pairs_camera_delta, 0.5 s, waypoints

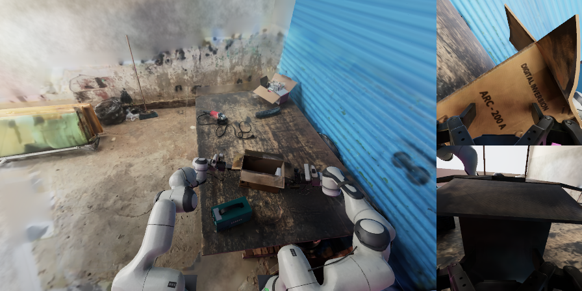R 452 227 1211, -93 2 37, 23 -75 62, 88. L 164 173 1259, 98 12 -16, -13 -24 -96, 87. Camera 1149, -2 -70 -72

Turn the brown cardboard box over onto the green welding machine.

R: position x=-25 y=-7 z=+0 rotation rx=+0.0 ry=+0.0 rz=-0.1 | L: position x=+25 y=+10 z=+3 rotation rx=-0.7 ry=+1.3 rz=+2.0 grip=+1
